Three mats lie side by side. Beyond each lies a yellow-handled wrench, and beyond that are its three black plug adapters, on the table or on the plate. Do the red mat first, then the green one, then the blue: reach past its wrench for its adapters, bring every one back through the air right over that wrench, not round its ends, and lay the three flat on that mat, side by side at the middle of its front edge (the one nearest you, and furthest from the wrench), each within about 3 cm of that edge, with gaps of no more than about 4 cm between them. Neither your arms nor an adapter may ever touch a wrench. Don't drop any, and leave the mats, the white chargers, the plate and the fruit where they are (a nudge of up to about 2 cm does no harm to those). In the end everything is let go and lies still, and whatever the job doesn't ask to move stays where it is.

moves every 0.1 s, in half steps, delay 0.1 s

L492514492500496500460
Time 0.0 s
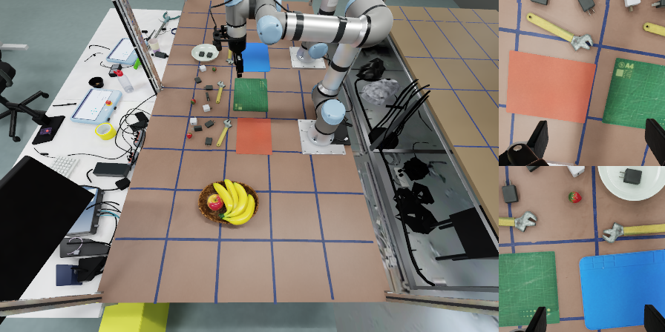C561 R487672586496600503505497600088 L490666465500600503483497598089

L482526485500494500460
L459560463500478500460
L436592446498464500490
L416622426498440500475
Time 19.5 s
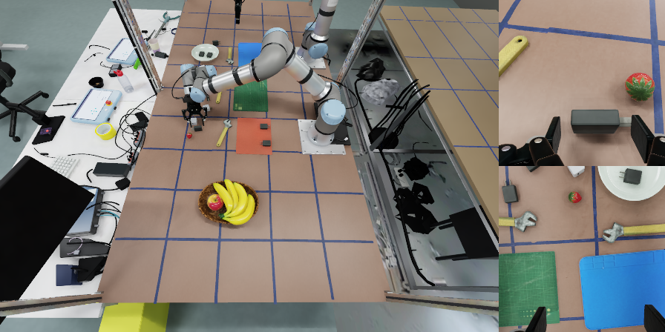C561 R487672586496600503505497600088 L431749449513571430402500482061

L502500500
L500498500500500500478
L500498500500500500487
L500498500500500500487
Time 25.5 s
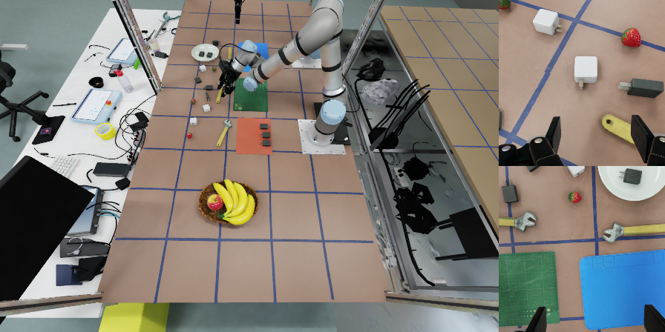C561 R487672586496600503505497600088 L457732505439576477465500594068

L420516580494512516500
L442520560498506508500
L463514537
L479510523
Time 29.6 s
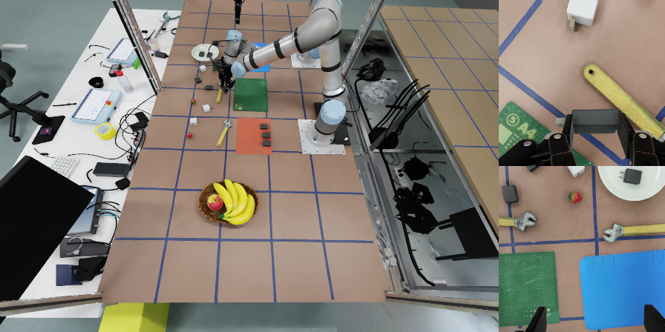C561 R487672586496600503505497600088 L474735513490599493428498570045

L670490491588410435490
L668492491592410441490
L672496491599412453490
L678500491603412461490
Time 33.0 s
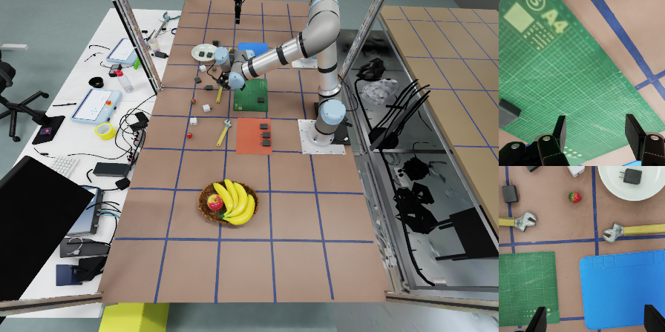C561 R487672586496600503505497600088 L480736523523595520437498578058

L288500570468624557500
L296504570476606551500
L304506566483588543500
L330510559489562530500
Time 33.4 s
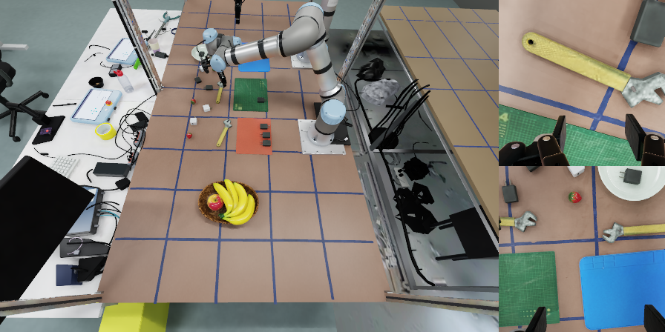C561 R487672586496600503505497600088 L458736530509600503476499597058

L353514550495540520500
L391518537496522512500
L423520526498512506500
L452516515498506502500
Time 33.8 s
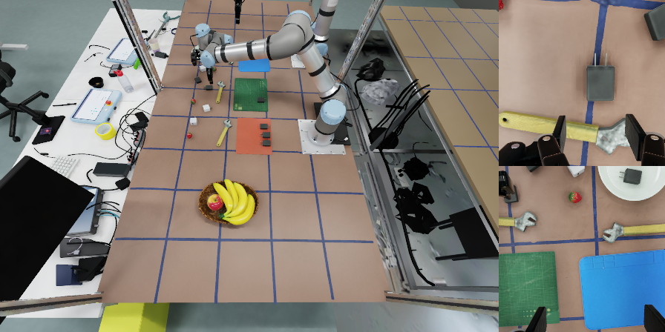C561 R487672586496600503505497600088 L442738536501600500492500600058

L472510509
L486506504
L492502502
hold
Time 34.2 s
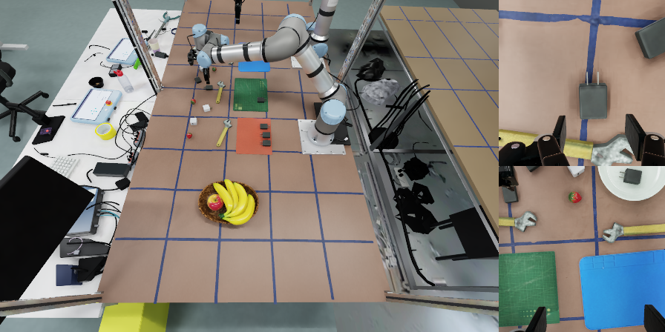C561 R487672586496600503505497600088 L439740537500600500493500600058

hold
hold
hold
hold
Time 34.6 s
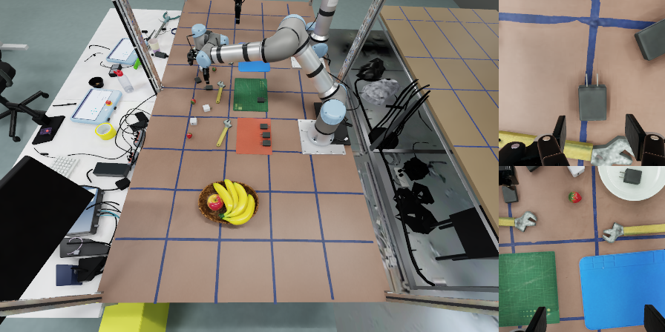C561 R487672586496600503505497600088 L438740537500600499493501600058

hold
L502516500
L502532500502498500500
L502554500
L502574500500496500500
L502576500
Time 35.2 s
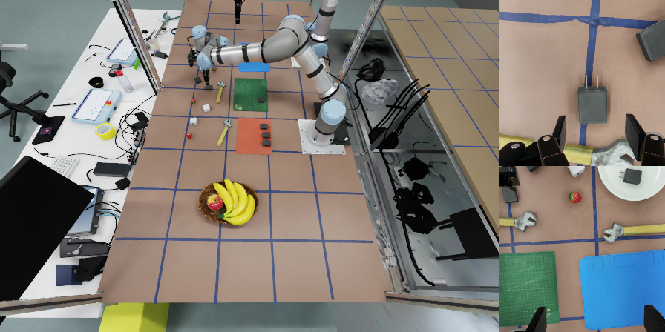C561 R487672586496600503505497600088 L438744538500600500493500600058

L502574498
L502562498
L502548498
L502534500
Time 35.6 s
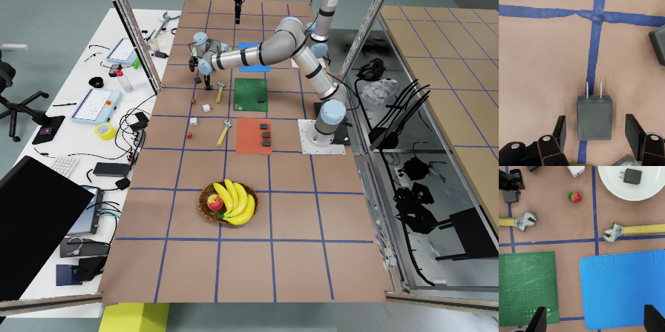C561 R487672586496600503505497600088 L438752537500600500491501600058

L502522500
L502512500500500500464
L502504500500500500464
L500502500500500500464
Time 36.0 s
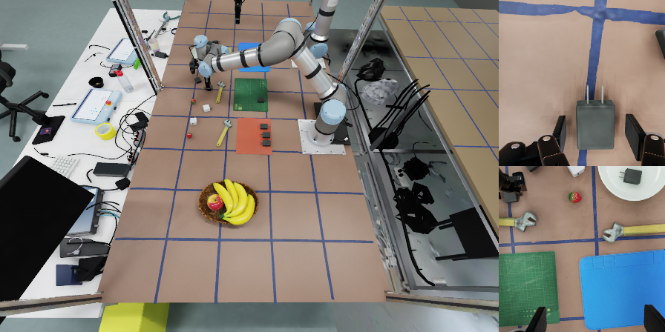C561 R487672586496600503505497600088 L439754537500600499491501600058

L500500500
L500500500502500500479
L500500500502500500487
L500500500502500500488
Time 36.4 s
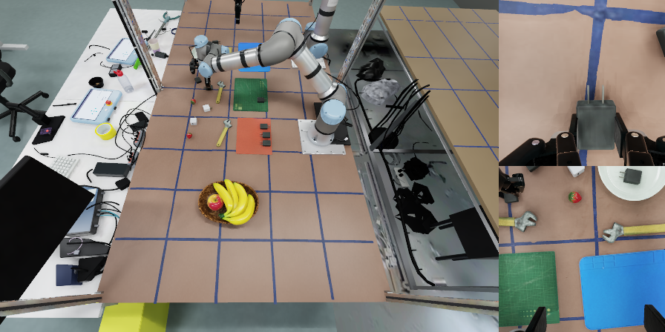C561 R487672586496600503505497600088 L439754537500600500492500600035

L500482500500500500487
L500466500
L524430497
L544396495
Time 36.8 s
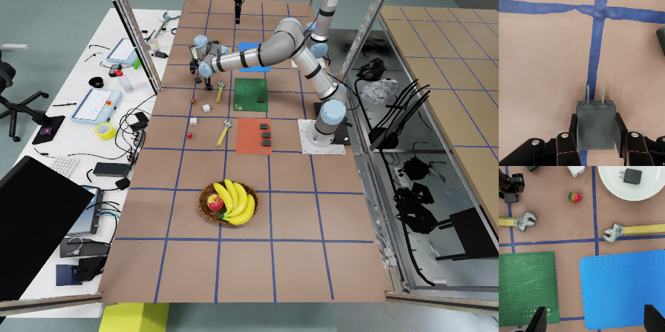C561 R487672586496600503505497600088 L439753537501600500492500600035

L594392489
L642404484500502502490
L679430479500504502490
L701454476500506502490
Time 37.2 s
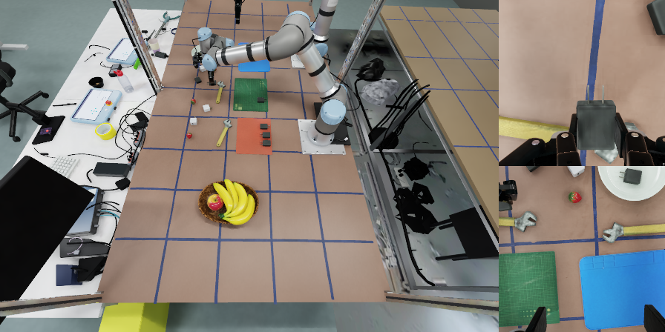C561 R487672586496600503505497600088 L454740536500600500492501600035

L715472474500508502490
L723484471500510500490
L725490471500510500490
L727494471502510500490
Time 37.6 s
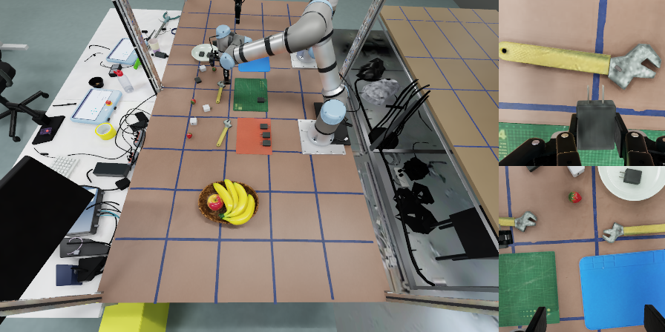C561 R487672586496600503505497600088 L480738533500600499496501600035

L727500471502508500490
L725506471502508500490
L713516474500506500490
L701526474
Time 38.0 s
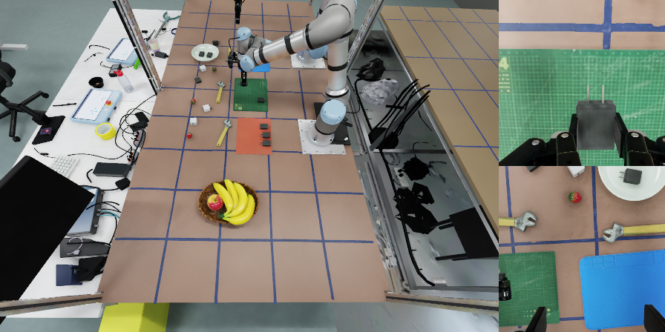C561 R487672586496600503505497600088 L504738530501600500499500600035

L673542479
L650556482
L606566485
L572572490
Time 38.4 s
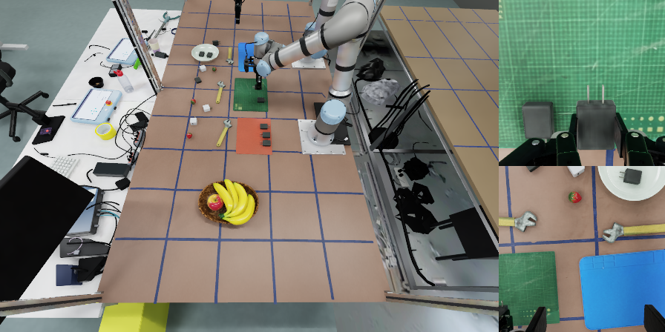C561 R487672586496600503505497600088 L524744527501600500500500600035

L542562493
L522554495
L512538498
L506524498
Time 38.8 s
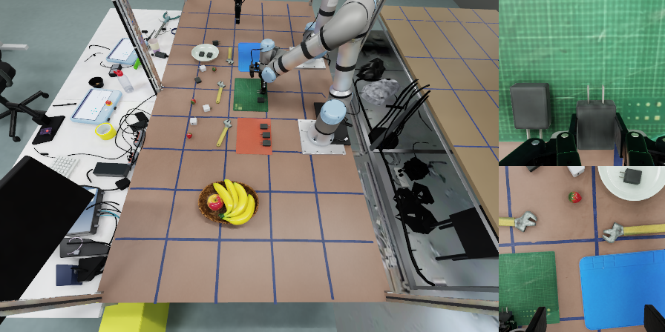C561 R487672586496600503505497600088 L529752527500600500500500600035

L502514500500502502514
L502506500500502502514
L500502500500502502514
L500502500500500500514
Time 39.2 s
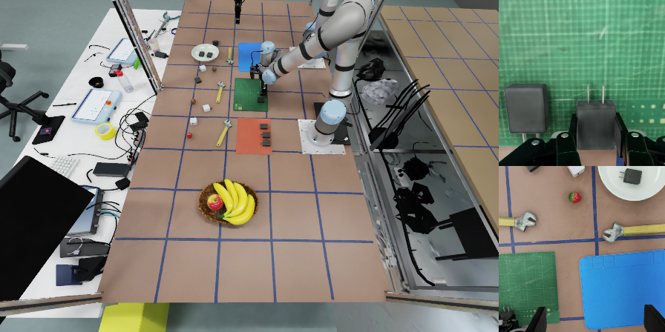C561 R487672586496600503505497600088 L529753527500600500501500600045

L500500500500500500509
hold
hold
R488510494500502500470 L500484500
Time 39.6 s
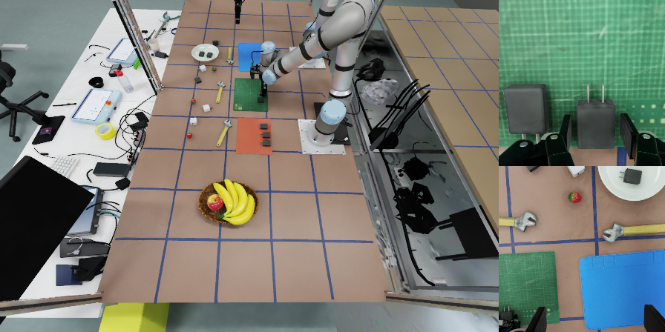C561 R487673586496600503505497600088 L529753527500600500501500600049

R476520489500504500470 L500468500
R443546476500514500470 L498430490
R415568463500522500490 L493392480
R384592449498536498477 L486368442502500500539
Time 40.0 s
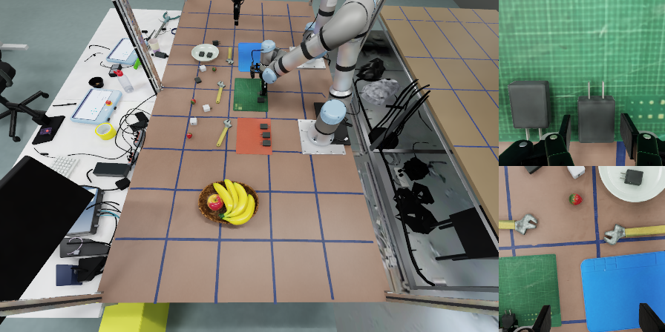C561 R483676584496600503508497600067 L529748526500600499501501600050

R362610438498548498491 L481356409502500500539
R348622433498562498500 L476364371502500500539
R340630427498572498500 L471378343500500500539
R336634425496578498500 L469400321500500500525
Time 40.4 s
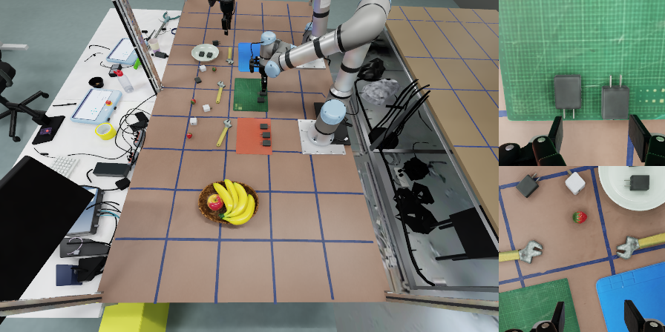C561 R466689577497600503529498596058 L526732514500600500501500600080

R336636425496584498500 L468418307500500500509
R336638425496584498500 L466430299
R336640425496584498500 L466438295
R340644427496580498500 L466442293
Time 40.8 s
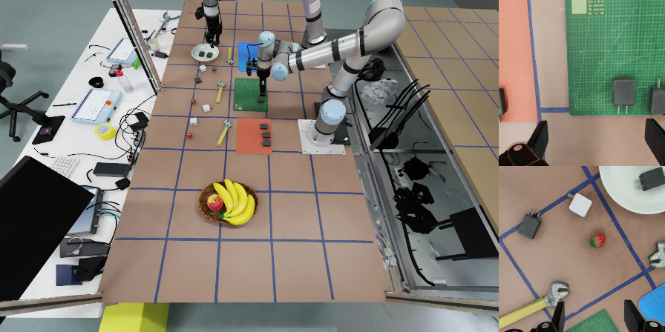C561 R444707567499600502563499578058 L521721488500600500501500600089

R342648427496574498500 L466444293
R356648434496562500500 L466446293
R368648440498552500500 L466446293
R394636451498536500500 L466448303
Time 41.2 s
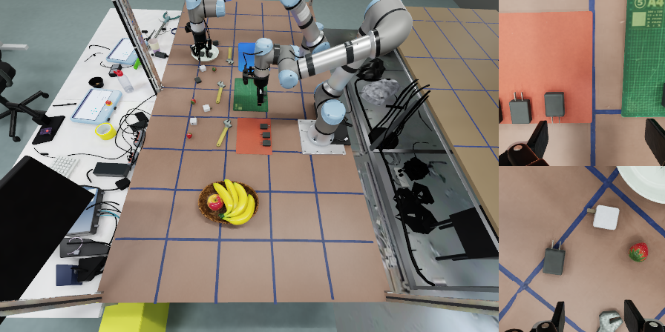C561 R426724559500600501582500558058 L517715464500600500501500600089

R417624462498524500500 L468448313
R445600474500514500500 L473454337
R465580483500508500500 L476460359
R480554491 L483468392
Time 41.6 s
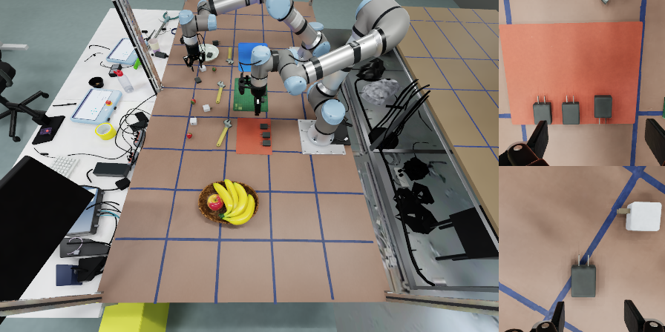C561 R418737556500600500586500551058 L513710443500600500501500600089

R490534494 L486476418
R494518496 L490484446
R498510498 L495490468
R498506498 L497494482
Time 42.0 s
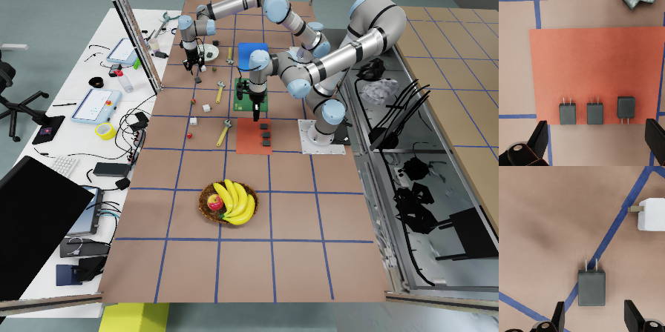C561 R417740555500600500586500551058 L512708436500600500501500600089

L498496490
L498496494
L498498496
hold
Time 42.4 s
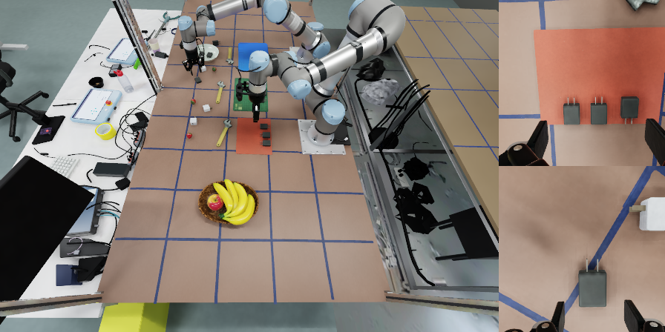C561 R417740555500600500586500551058 L512707435500600500501500600089

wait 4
R502514502
R502528502
R502550502
R502570502
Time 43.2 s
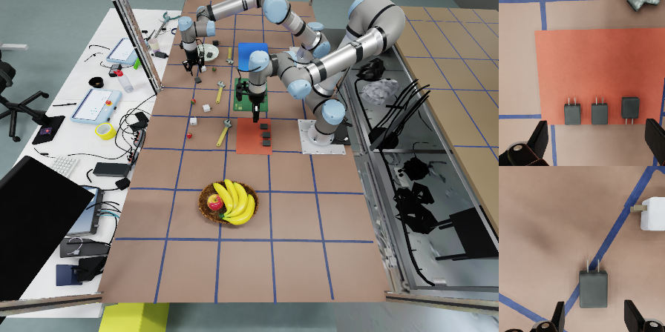C561 R417742555500600500586500551058 L512707435500600500501500600089

R502574502
R502574502
R502560502
R502548502
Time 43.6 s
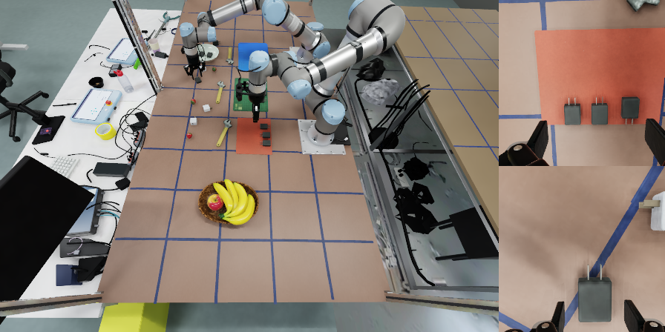C561 R417751555500600500586500551058 L512707435500600500501500600089

R502534502
R502522502
R502512502500500500463
R500504502500500500463
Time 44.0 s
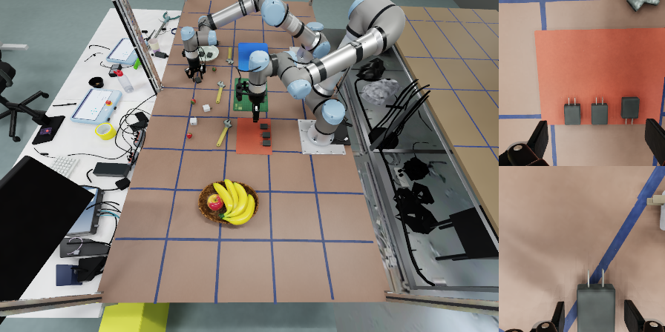C561 R418754555500600500586500551058 L512707435500600500501500600089

R500502502500500500463
hold
R500500502500500498471
R500500502500500498485
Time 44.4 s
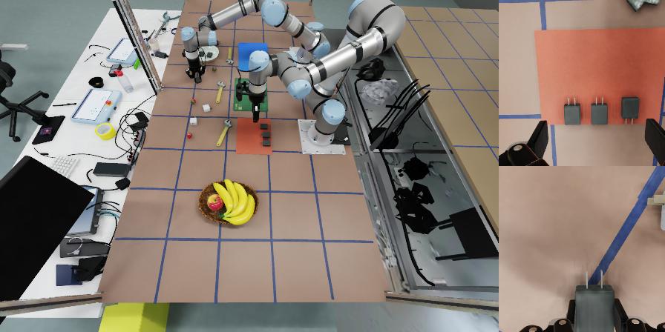C561 R418754555500600500586500551035 L512707435500600500501500600089

R500500502500500498487
R500500502500500500487
R500500500500500500487
hold
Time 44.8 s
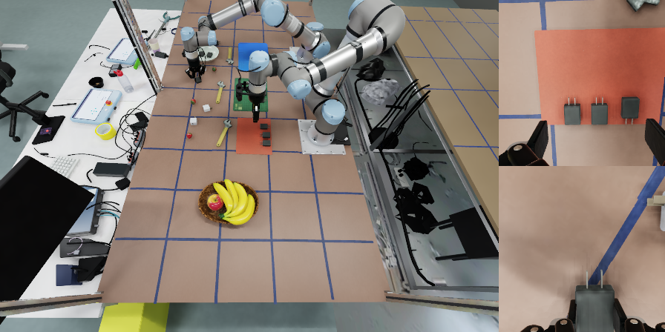C561 R418754555500600500586500551035 L512707435500600500501500600089

hold
R500484500
R500468500
R520432491500498500490
R538398483500494500490
R583394463500484502490
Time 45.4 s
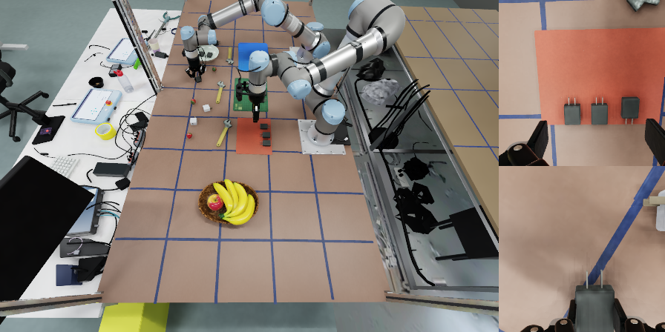C561 R419748555501600500586499551035 L512707435500600500501500600089

R624404444500474500490
R660430431500462500490
R682452423500452502490
R698470426500442502490
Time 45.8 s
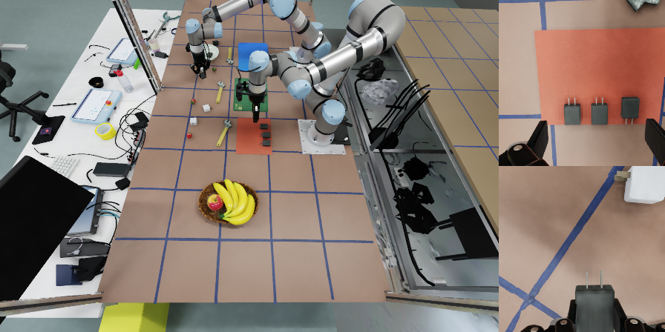C561 R436739547501600501578499563035 L512707435500600500501500600089

R708482434500436502490
R715490450500430500490
R719492463500426500490
R723494477500424500490
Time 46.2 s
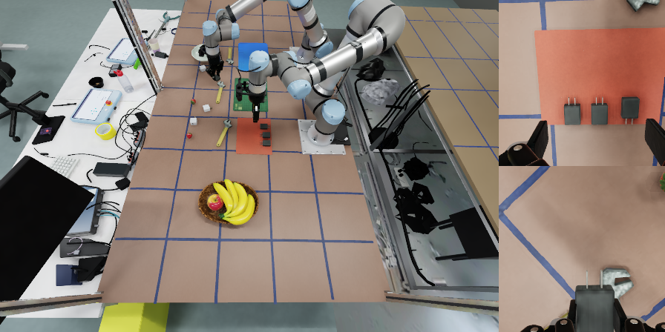C561 R462738541500600501557499582035 L512707435500600500501500600089

R724496489498422500490
R724498497498424500490
R724498503498426500490
R724504507500434500490
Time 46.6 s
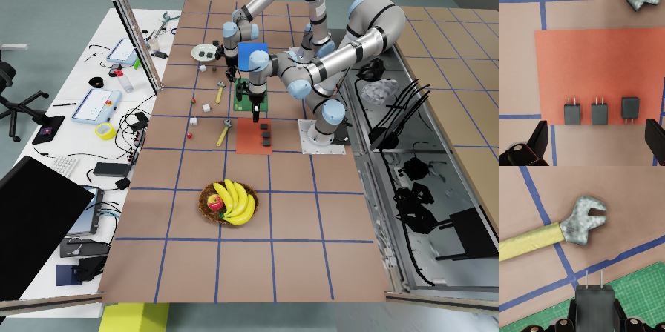C561 R488738540500600500529500596035 L512707435500600500501500600089

R722508509500438500490
R708518510500450502490
R696528510500458502490
R666542509500472502490
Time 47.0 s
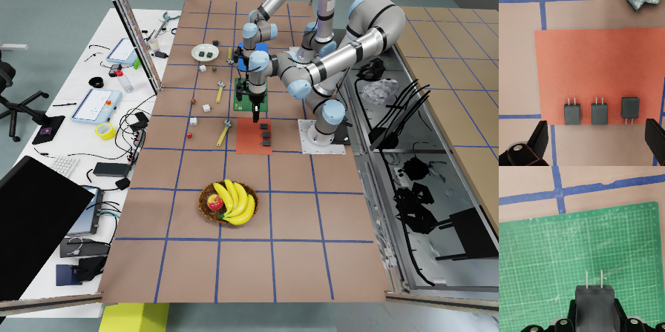C561 R511739541500600500509500600035 L512707435500600500501500600089

R642556508500482500490
R600566507500490500490
R568572504
R540562503
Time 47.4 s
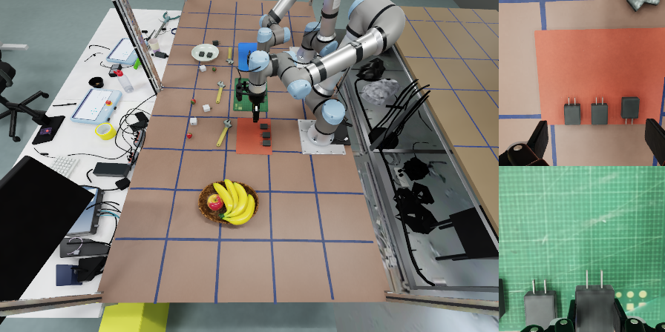C561 R527747542500600500501500600035 L512707435500600500501500600089

R522554501
R512536500
R506522500
R502512498500500500514
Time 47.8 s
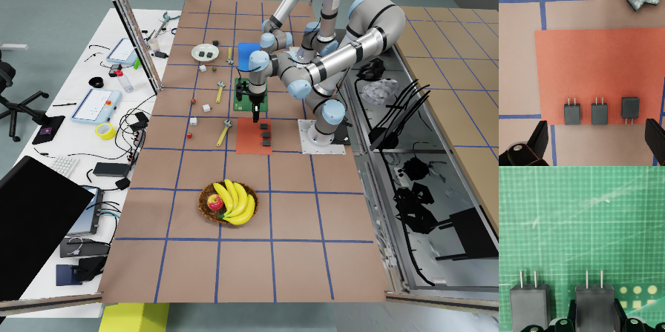C561 R529752542500600500501500600035 L512707435500600500501500600089

R502506498500500500514
R502504498500500500514
R500500500500500500514
R500498500500500500513
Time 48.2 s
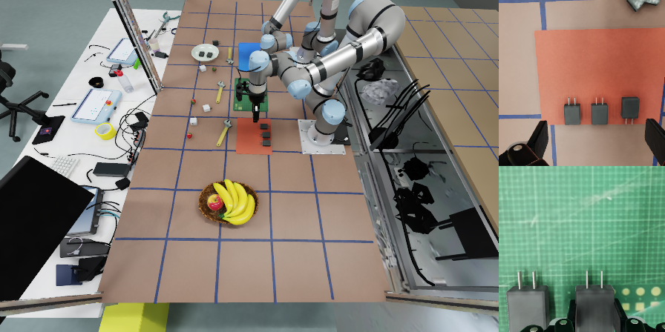C561 R529753542500600500501500600048 L512707435500600500501500600089

hold
hold
R500480500
R500462500
R484422516500504504500
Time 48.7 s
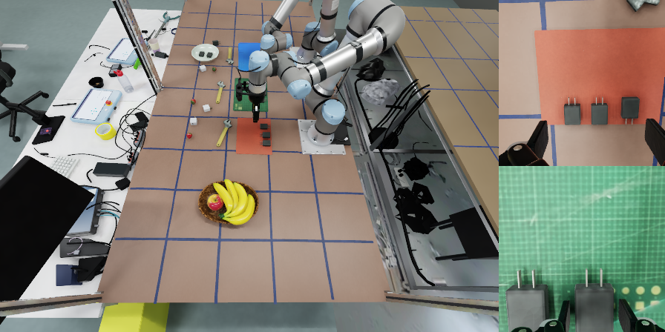C561 R529752542500600500501500600049 L512707435500600500501500600089

R471388533500508506500
R438380574500520514519
R409384609501530520519
R384410642503542526519
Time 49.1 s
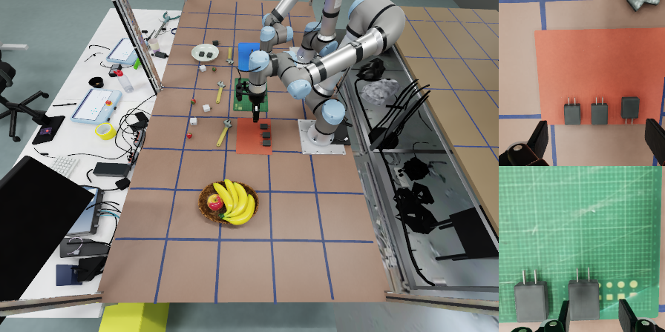C561 R523738549496600501508500600052 L512707435500600500501500600089

R369434662505552532519
R361458676509562536512
R355476682511568540500
R354486688515574542500
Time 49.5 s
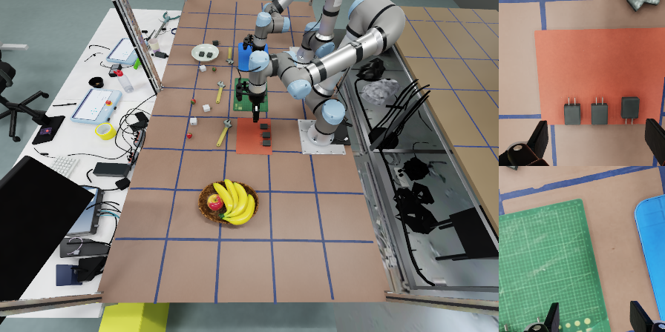C561 R507732569482598506531499595068 L512707435500600500501500600089

R352492691519578543500
R352496693525582543500
R352498693529584541500
R352498693533582539500
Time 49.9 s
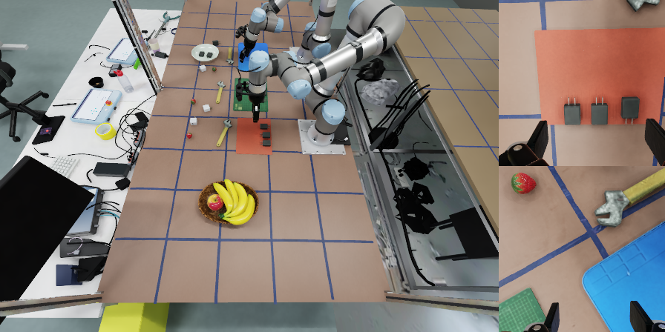C561 R489731592470593524561499579068 L512707435500600500501500600089

R352496693535582537500
R354498692537578533500
R354498692537576529500
R354498690535570525500
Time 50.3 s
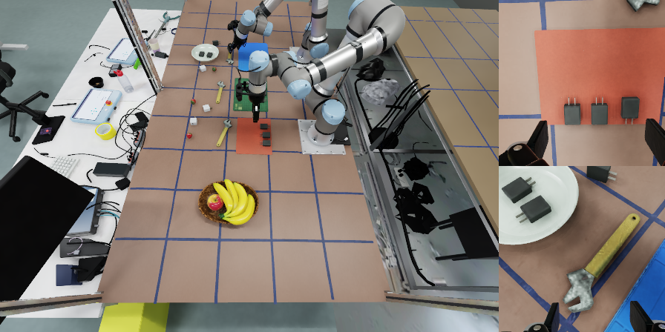C561 R473731612469584544581499558068 L512707435500600500501500600089

R356500690535564521500
R361504682530554515500
R367508674526546511500
R384512652518532507500
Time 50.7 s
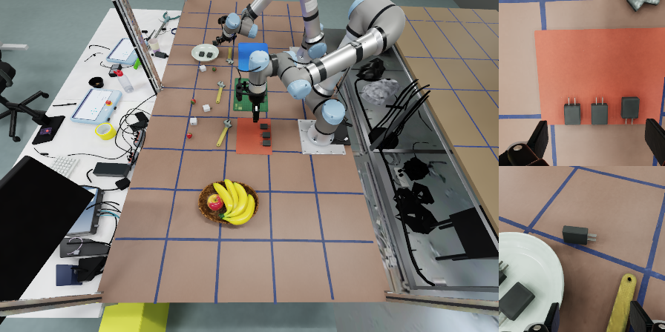C561 R454731636477574564594500534068 L512707435500600500501500600089

R400516631512522504500
R425520598508512502500
R446524572504506502500
R467520547
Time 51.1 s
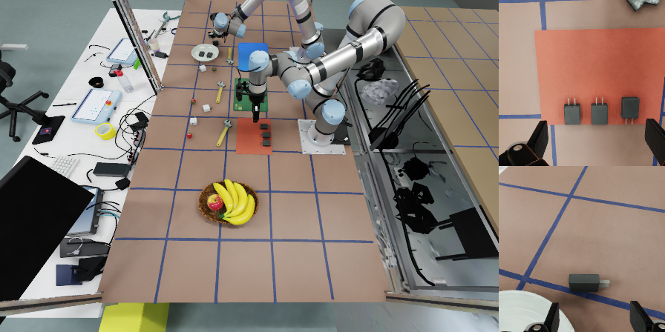C561 R444733649481571568596500527068 L512707435500600500501500600089

R481514527
R490508514
R494504508
R496504504
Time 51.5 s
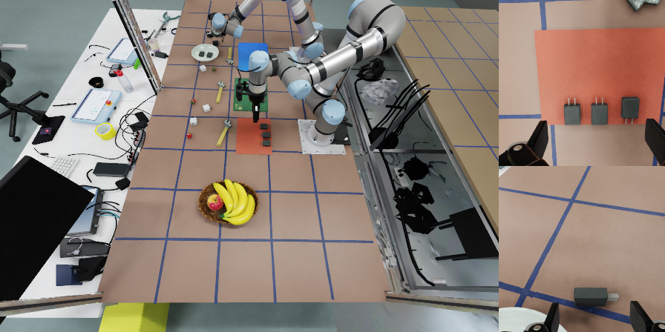C561 R442734651481571568596500527068 L512707435500600500501500600089

R498502502
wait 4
R498514508
R496530516
R493550528500502500500
R491568536
